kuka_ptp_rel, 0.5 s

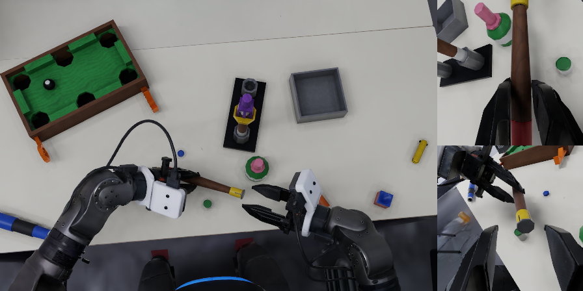R joints 11 -35 -9 -34 49 44 45, 205 -77 98, 43 87 -23, 74 -49 -47, 38. L joints -30 50 -31 -10 -2 -7 -55, 252 28 70, 12 -80 -59, -82 25 -51, 18. Camera 75 -3 946, 26 -3 -96, -10 -100 0

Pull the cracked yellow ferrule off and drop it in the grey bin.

R: PTP_REL {A1 -2.61, A2 2.07, A3 3.72, A4 2.08, A5 -2.72, A6 -0.81, A7 -1.22}
R: GRIP(37.7)
L: PTP_REL {A1 -0.08, A2 -0.07, A3 -0.02, A4 0.28, A5 0.10, A6 -0.17, A7 -0.01}
L: GRIP(0.0)
